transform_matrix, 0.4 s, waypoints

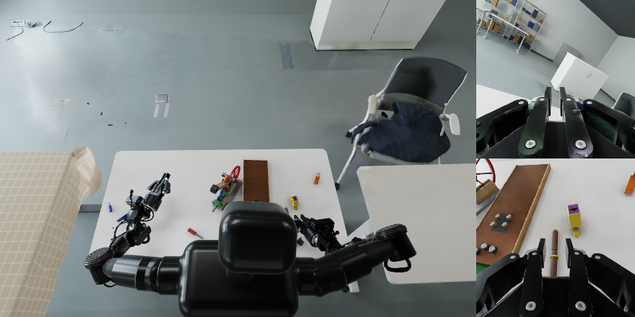R 302 -278 109, 76 26 -59, 20 -97 -16, 29. L 469 334 171, 95 -31 0, -27 -83 50, 13. Camera -134 13 1267, 54 -1 -84, 1 -100 2
right matrix: 0.613 0.204 0.763 0.302 0.000 -0.966 0.259 -0.278 0.790 -0.159 -0.592 0.109; gripper: 0.029
left matrix: 0.150 -0.266 0.952 0.469 0.475 -0.825 -0.305 0.334 0.867 0.498 0.003 0.171; gripper: 0.013

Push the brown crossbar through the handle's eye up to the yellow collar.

right matrix: 0.538 0.164 0.827 0.268 0.097 -0.986 0.133 -0.265 0.837 0.009 -0.547 0.039
